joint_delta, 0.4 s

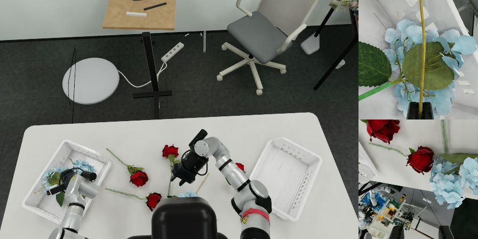R joints -65 -31 35 -67 -92 90 -38, 339 -13 230, -40 57 -72, -37 -82 -44, 36. L joints -31 44 -16 -64 -3 58 -56, 405 553 102, 33 64 -69, 75 27 61, 0. Camera 44 -10 1417, 46 -2 -89, -4 -100 0

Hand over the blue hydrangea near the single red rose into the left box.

R500500500500500500500499 L494494497521478490478499
